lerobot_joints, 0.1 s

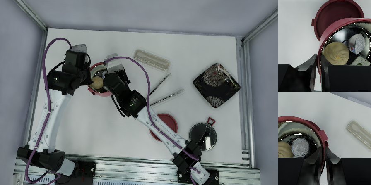R joints 48 130 122 -25 22 12, 454 116 215, 81 33 -48, 39 -92 3, 9. L joints -11 108 108 -64 -7 -16, 419 244 209, 46 5 -89, 13 -99 1, 9. Camera 197 -1 1009, 21 1 -98, 6 -100 0
{"right_j1.pos": 47.6, "right_j2.pos": 129.6, "right_j3.pos": 121.9, "right_j4.pos": -24.6, "right_j5.pos": 22.4, "right_j6.pos": 11.6, "right_grip.pos": 10, "left_j1.pos": -10.8, "left_j2.pos": 108.0, "left_j3.pos": 107.8, "left_j4.pos": -64.4, "left_j5.pos": -7.4, "left_j6.pos": -16.4, "left_grip.pos": 10}

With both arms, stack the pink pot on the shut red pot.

{"right_j1.pos": 46.3, "right_j2.pos": 130.6, "right_j3.pos": 120.7, "right_j4.pos": -17.8, "right_j5.pos": 20.1, "right_j6.pos": 9.9, "right_grip.pos": 0, "left_j1.pos": -11.2, "left_j2.pos": 110.2, "left_j3.pos": 111.1, "left_j4.pos": -64.6, "left_j5.pos": -9.9, "left_j6.pos": -18.7, "left_grip.pos": 0}
